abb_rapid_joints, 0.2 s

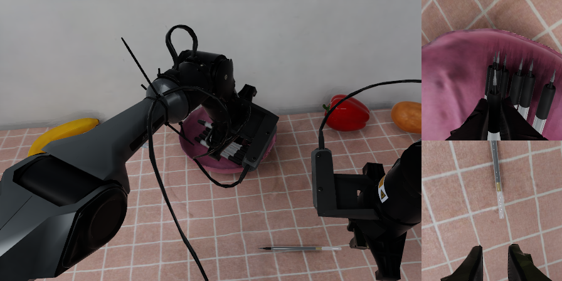R joints 29 88 -51 -4 43 -51, 275 -154 99, 22 7 -97, 97 -14 21, 17. L joints -28 141 -128 -5 57 97, 502 -8 74, 33 -25 -91, -75 52 -41, 9. Camera 22 23 557, 70 4 -71, -1 -100 -7
T_ROB_R: MoveAbsJ [29.4,88.3,-50.9,-4.4,42.5,-50.5], vmax, fine, tool0;
T_ROB_R: g_MoveTo 17.2;
T_ROB_L: MoveAbsJ [-28.4,140.9,-128.3,-5.1,56.6,96.7], vmax, fine, tool0;
T_ROB_L: g_MoveTo 8.7;

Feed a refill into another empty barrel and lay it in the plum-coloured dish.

T_ROB_R: MoveAbsJ [28.2,92.2,-54.3,-2.7,49.1,-54.6], vmax, fine, tool0;
T_ROB_R: g_MoveTo 17.4;
T_ROB_L: MoveAbsJ [-27.6,145.7,-136.5,-7.0,63.0,103.3], vmax, fine, tool0;
T_ROB_L: g_MoveTo 4.9;
